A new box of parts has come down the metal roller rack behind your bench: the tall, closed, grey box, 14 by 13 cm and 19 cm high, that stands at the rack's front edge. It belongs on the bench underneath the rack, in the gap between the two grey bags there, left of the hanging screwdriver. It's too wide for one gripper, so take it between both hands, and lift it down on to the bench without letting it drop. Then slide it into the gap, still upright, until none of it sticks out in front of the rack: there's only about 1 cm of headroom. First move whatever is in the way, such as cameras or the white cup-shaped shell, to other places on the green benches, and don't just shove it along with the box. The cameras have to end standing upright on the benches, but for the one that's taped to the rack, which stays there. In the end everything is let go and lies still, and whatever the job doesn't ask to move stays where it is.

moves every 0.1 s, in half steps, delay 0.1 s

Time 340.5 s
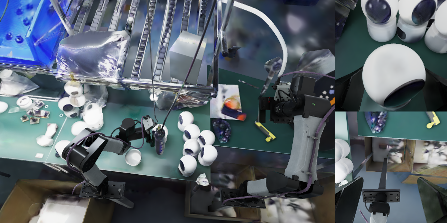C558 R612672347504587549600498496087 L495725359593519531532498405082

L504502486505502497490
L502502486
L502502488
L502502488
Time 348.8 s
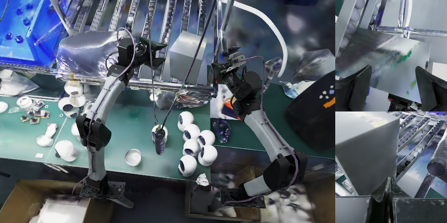C558 R554644405453483587588493546000 L498646422566517574512401512072

hold
hold
hold
hold
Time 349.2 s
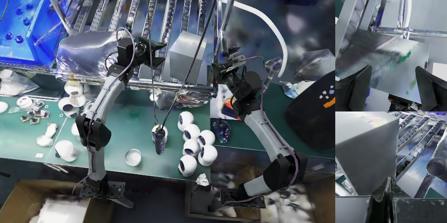C558 R554644405453483587588493546000 L497646423565516574512401511072

hold
R484500510504498501500 L518498503502500498500
R473498518506498503500 L531496508507500497500
R466498524508498503500 L539494512509500495500
R475498517508500503500 L537496511507500495500
R484492514508500503500 L537494507505502495500
R486484512510500503500 L532488504505500495500
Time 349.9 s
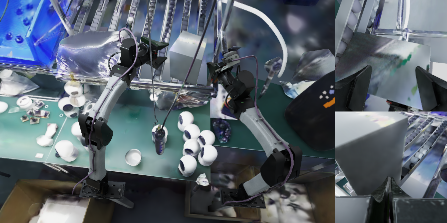C558 R549646408452482586588493547000 L500647425565514574511401508072

R484484512510500503500 L530482504507500495500
R482490512510500503500 L532486504505500495500
R484492512508500503500 L532488504505500495500
R484492512508500503500 L532494504503500494500
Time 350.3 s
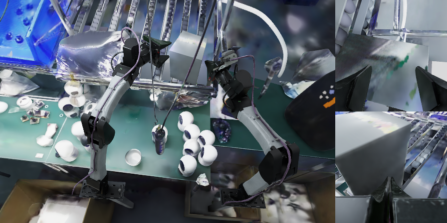C558 R546645410452479585588492547000 L503645426566511575510401505072

R486490512508500503500 L530496504
R491490507508500503500 L524494503
R495492503506500503500 L520492501
R498492502 L516496498
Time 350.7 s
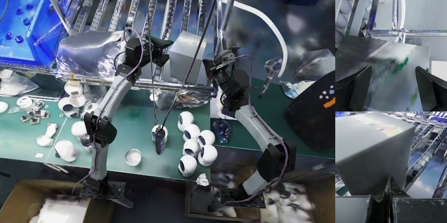C558 R544644411452477585588492547000 L505645427566509575510401503072

R498494502 L514498498
R498496502 L514500498
R498496502 L516500498
L514500498
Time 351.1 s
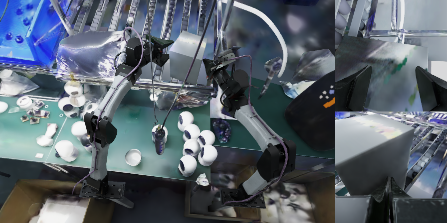C558 R544644411452476585588492547000 L506644427565508575509400503072

L510500497
L502500500
hold
hold
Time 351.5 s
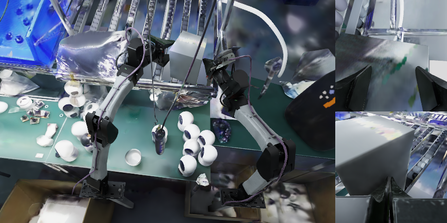C558 R544643412452475584588492547000 L508644426566508575508400503072

L498504502
L498506502
L498506502
L498506500
L498506500
L498506500
L498506502
R482506501498498498500 L524506485500504500500
R461510503496494497500 L551508471498510500500
R454514499496488497500 L562510460498516500500
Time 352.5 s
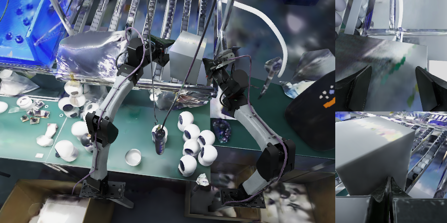C558 R544643412453474584588493547000 L508644426565508575508400504072

R449520491495484495500 L570508447498524500500
R446514482497478495500 L578500436500532500500
R441504477497476495500 L583490425502536498500
R443484474499476496500 L582472423504536499500
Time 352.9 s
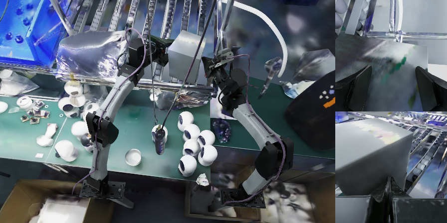C558 R543642413454474585589493546000 L508644427563508577506400505072

R444464470501476496500 L580456420506538499500
R448430450504476499500 L576430408511538495500
R453402431508476499500 L570410391515538494500
R453424433508476499500 L570426393513538496500
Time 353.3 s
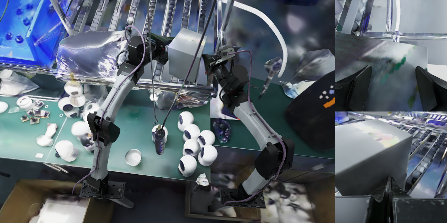C558 R543637413454475585589493546000 L508640427563507577506400504072

R454446413505474497500 L563422372513536494500
R457464419505474497500 L562426373515536494500
R459470430505476497500 L562424377515536494500
R461484446503478496500 L561402385524536489500
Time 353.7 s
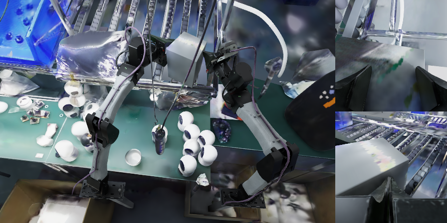C558 R542630408453473584588493547000 L508642425563511577507401508071

R459502460501478496500 L556402393524534489500
R459508464499480496500 L553404396523534491500
R459508464499480496500 L553404396523534491500
R460508466499480496500 L553408398523532491500
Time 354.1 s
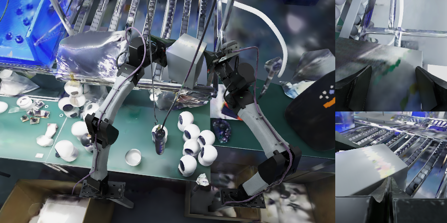C558 R542628406452472583588493548000 L509641423563510577506401508071

R463512450495480495500 L541402381524530489500
R463526450491480495500 L533410379521528491500
R458542440485476492500 L525430368517526492500
R455550435481474491500 L520442361513524492500
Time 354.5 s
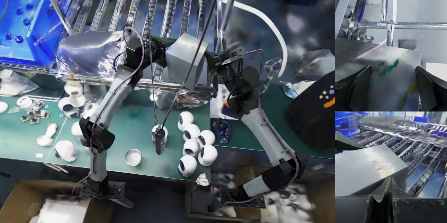C558 R541622397450468580586492550000 L508634415563506577505400504071

R457560449479476489500 L520454376511524493500
R450560453475476488500 L513462381505524495500
R444562454473478488500 L506474388501522496500
R441572459469478488500 L503492395496522499500
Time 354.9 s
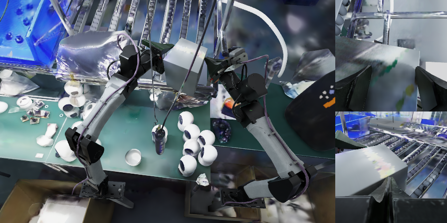C558 R538620385444469577582491556000 L504631401562506578505400504071

R440560455471478488500 L497494393494522499500
R442548453471480488500 L495498390490522499500
R443542460473484490500 L495504394488522498500
R439544463471484488500 L489502395486522498500
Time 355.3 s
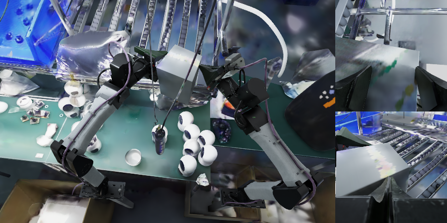C558 R532619376437473573577492564000 L498630391559508580506400506071

R436548469471486488500 L484504397486522498500
R439556477470488486500 L486510401484522500500
R430576492468492483500 L483516409484524500500
R420594507464492481500 L480522416484526500500
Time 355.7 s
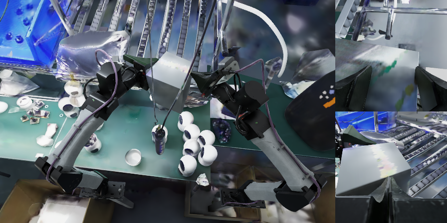C558 R523617365430477567570494571000 L489629379556511582505401509071

R410610520463494477500 L477526422482528497500
R429600528469496479500 L492524440484530498500
R422604539471494480500 L488528454484530498500
R413604540471490480500 L485530462484532496500
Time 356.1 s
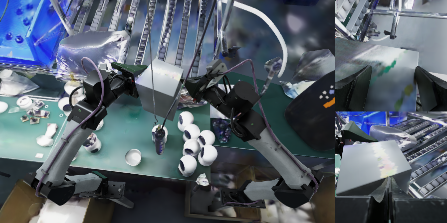C558 R513621361425485564565497576000 L479632373552516584507401515071

R414594536475488480500 L489524460487534494500
R406590535477484481500 L482520457491534495500
R397594532477480481500 L484516453493536493500
R416580524480482483500 L485508462493532489500
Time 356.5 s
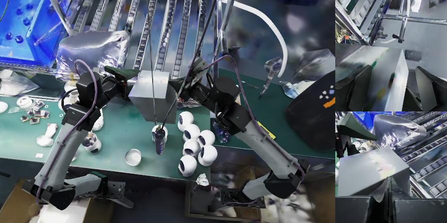C558 R501626365420492560560499580000 L472641371554525580512403522072

R416594522481482479500 L463482475504520484500
R415606526479484477500 L448472483512514484500
R423608528479488477500 L454468485514510484500
R423620531479488475500 L450480493516508484500
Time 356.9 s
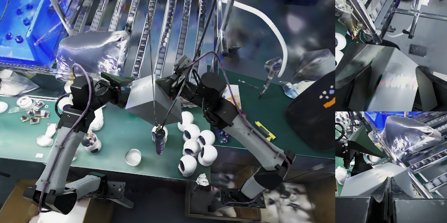C558 R491627365416492553553499585000 L465646370555528578512404526072

R427624532483488477500 L454490496516508484500
R423624531485488478500 L450494495518508484500
R421632533485488478500 L446498498518506488500
R421628533487488478500 L446496498518508488500
